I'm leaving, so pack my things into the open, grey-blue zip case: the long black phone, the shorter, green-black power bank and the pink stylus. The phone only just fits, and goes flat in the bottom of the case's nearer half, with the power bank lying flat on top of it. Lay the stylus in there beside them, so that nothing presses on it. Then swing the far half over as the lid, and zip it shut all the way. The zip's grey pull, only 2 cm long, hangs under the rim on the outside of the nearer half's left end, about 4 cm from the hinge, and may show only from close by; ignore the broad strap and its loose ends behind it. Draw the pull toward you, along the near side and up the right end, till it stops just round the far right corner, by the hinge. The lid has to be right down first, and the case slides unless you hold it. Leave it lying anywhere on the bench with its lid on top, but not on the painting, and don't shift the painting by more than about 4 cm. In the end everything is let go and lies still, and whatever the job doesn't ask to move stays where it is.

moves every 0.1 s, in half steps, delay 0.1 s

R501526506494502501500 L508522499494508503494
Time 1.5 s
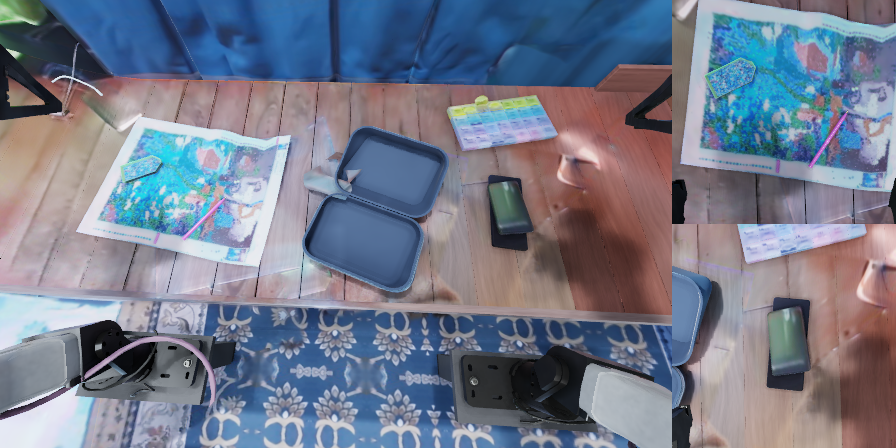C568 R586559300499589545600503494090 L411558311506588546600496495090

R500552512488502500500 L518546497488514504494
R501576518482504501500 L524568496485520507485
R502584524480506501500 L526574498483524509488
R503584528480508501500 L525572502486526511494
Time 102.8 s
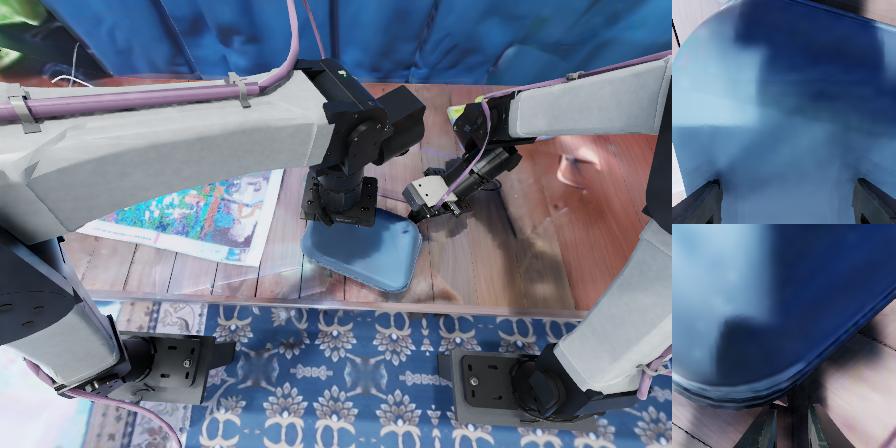C568 R539631304444578470455502589014 L502610297502600503599498488057

R498496488495500497500 L502540498
R498498486497496496500 L502534498
R496500487497494496500 L500530498
R495500485497492496500 L501524496
R495502485497492496500 L501524496
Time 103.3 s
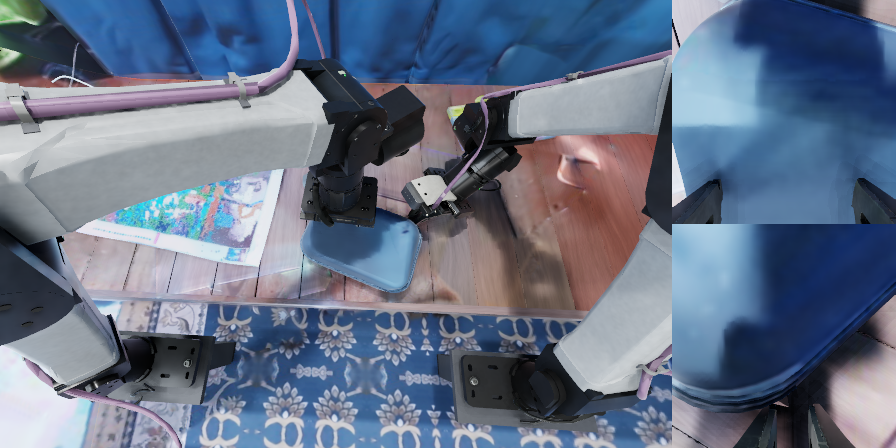C568 R539631304445578470456503590014 L502610297502600503599498488057

R497502484495492497500 L501524496
R499502484495494497500 L500524498
R499502484495494497500 L500524498
R499504484495494497500 L502524498
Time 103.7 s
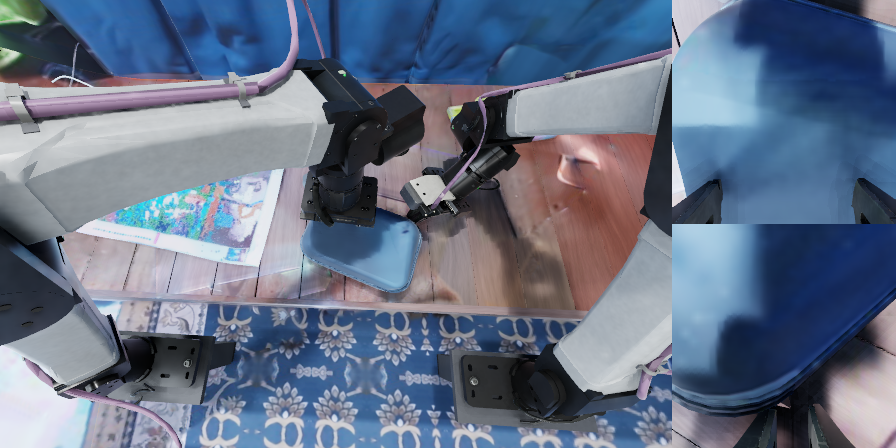C568 R538631305445578470455502589014 L502610297502600503599498488057

R499504484495494497500 L501524496
R501504484493496497500 L501524496
R501504484493498497500 L502524498
R501504484493498497500 L502524498
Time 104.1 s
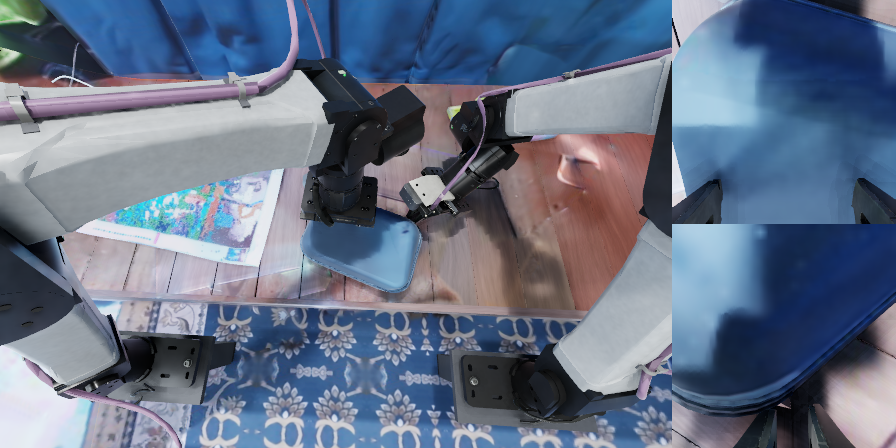C568 R538631305446578470454502589014 L502610297502600503599498488057

R501502484494498499500 L500524498
R502502486494500499500 L501524496
R500502488494500499500 L501524496
R500502490 L501524496
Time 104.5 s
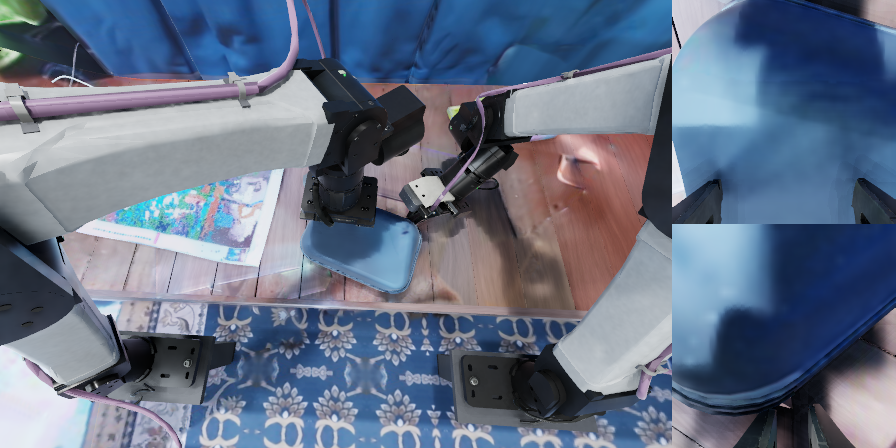C568 R538631304447579469453503588014 L502610297502600503599499488057

R500502490 L502524498
R499502494 L501524496
L501524496
L501524496
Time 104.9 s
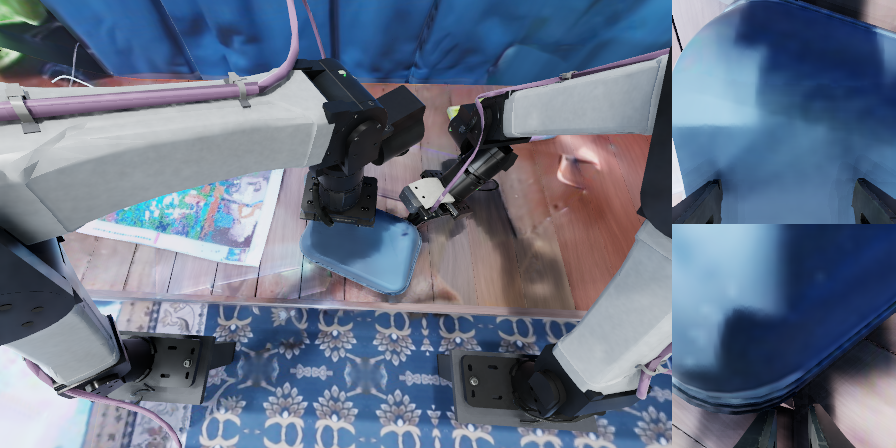C568 R538631303447578467453505588014 L502610297502600503599499488057

L502524498
L502524498
L501524496
R496500503 L501530496
R495500505 L501536496
R493500505500498500500 L501542496
R491500506 L501548496
R487498508502494500500 L501546496
